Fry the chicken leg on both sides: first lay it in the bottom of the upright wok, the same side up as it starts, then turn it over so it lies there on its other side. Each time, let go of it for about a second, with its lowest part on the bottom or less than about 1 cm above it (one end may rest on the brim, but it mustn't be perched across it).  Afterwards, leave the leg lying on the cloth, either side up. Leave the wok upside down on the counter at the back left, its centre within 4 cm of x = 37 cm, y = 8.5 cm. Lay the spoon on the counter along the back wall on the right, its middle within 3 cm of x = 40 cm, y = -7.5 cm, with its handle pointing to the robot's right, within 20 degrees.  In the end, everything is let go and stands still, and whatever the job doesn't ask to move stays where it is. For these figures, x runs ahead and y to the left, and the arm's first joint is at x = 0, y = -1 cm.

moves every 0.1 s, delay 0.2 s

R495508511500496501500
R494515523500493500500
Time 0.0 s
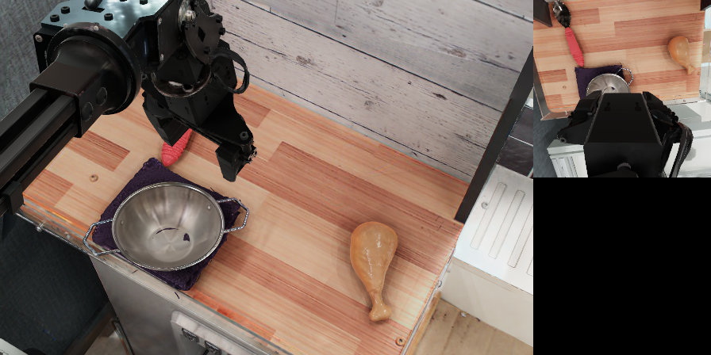C558 R490617326509599508420502560050

R489526534500490501500
R486533541500488501500
R485536544500488501494
R486538544499489501494
R486539542500489501494
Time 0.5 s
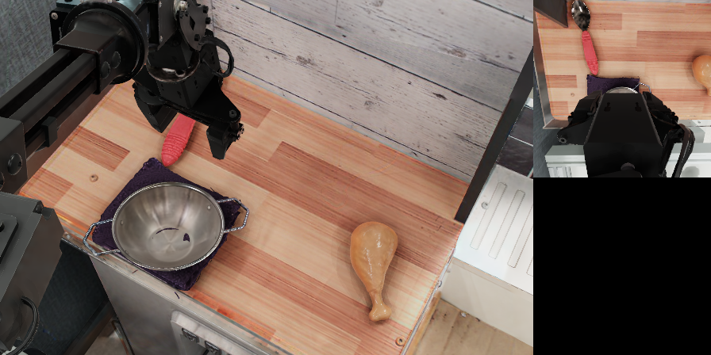C558 R486627338506600508413502549049

R487540539500490501500
R492533529500493501500
R495526521500496501500
R499514512
R501505507
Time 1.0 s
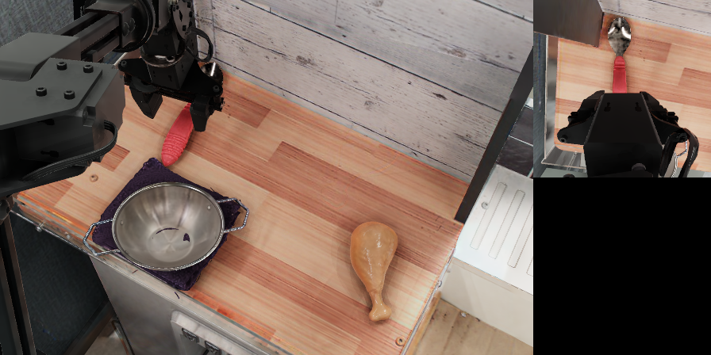C558 R480644355502600507406500534043

R501500505
R501500505
R502500505
R502499505
R501500503
R501500502
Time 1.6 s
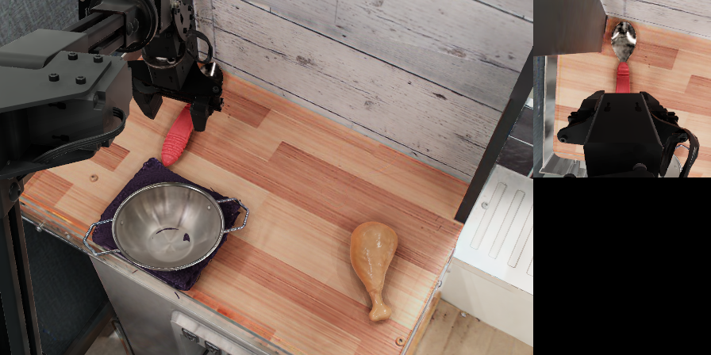C558 R480646357502600507406500533043

hold
hold
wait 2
R501513497499499499500
R501524495498499499500
R500526493497499499500
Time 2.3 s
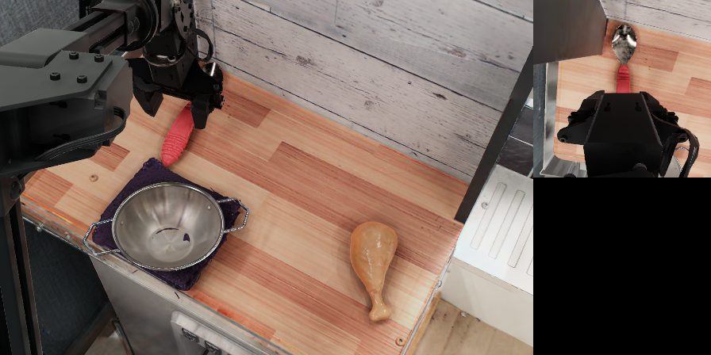C558 R480646357502600508406499533043

R500521493497499500500
R500511495498499500460
R500504497499500500460
R500502497499500500471
R501501497499500499479
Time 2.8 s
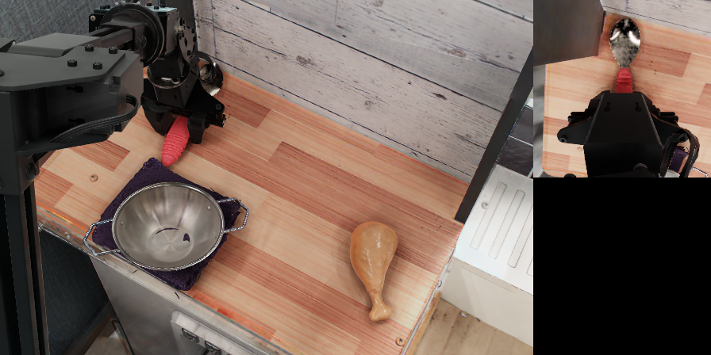C558 R480654357502600508405499533025

R501501497499500499479
R500501498499500500479
R507491495500496500490
R514480493500493499490
R523479490500482499490
R531482487499472498490
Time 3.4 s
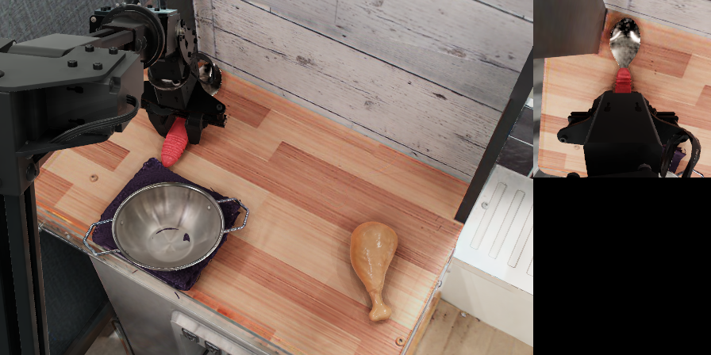C558 R480654356502600507404500527022

R542487484499470499490
R547490483499468499490
R553492483501468499490
R557494483502468499490
R558497483502468499490
